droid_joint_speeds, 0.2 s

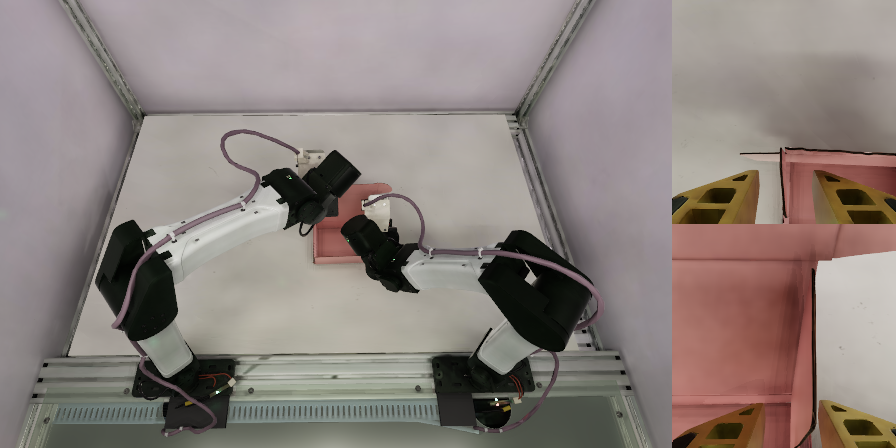R joints 49 94 40 10 40 29, 329 -93 77, 84 -1 -54, 1 -100 4, 25. L joints -48 101 84 -46 -30 -45, 341 43 166, 63 4 -78, 5 -100 -1, 25. Camera -112 -3 852, 49 -1 -87, -1 -100 0

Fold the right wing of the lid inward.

[0.00, -0.01, 0.03, -0.06, 0.00, 0.02, 0.72, -0.02, 0.03, 0.02, 0.01, -0.05, -0.03, 0.72]
